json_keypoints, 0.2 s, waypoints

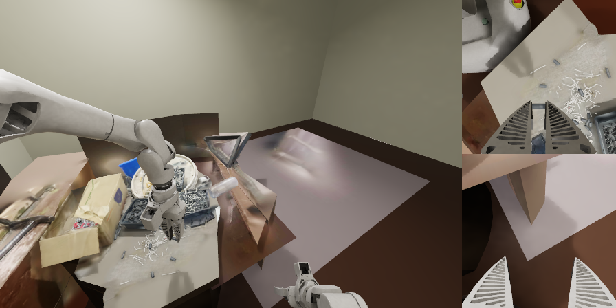R 432 -216 -153, 50 2 -87, 1 -100 -2, 119. L 479 229 108, 0 0 -100, 27 96 0, 24. Base. Camera 41 23 698, 87 1 -49, 1 -100 0
{"right": {"points": [372.2, -219.1, -48.7, 431.2, -146.8, -151.3, 432.3, -286.0, -154.3]}, "left": {"points": [478.8, 228.5, 227.8, 485.3, 250.0, 107.9, 473.2, 207.4, 107.8]}, "base": [0.0, 0.0, 0.000]}

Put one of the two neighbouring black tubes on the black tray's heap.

{"right": {"points": [372.2, -219.1, -48.5, 431.3, -146.8, -151.1, 432.5, -286.0, -154.1]}, "left": {"points": [478.8, 228.7, 234.0, 484.9, 248.2, 114.1, 473.9, 209.6, 114.0]}}
